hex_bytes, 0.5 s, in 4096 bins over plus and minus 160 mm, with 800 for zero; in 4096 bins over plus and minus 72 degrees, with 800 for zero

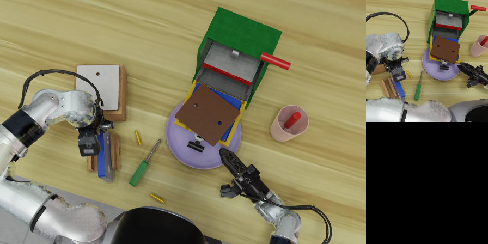R 96 882 164, -64 0 77, 0 100 -1, 23. L -195 832 209, 0 100 0, 100 0 10, 25. Camera 978, 0 97 26, 100 0 0

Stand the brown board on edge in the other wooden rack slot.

8008018DB800800800BAE8349137B86637687EBB51
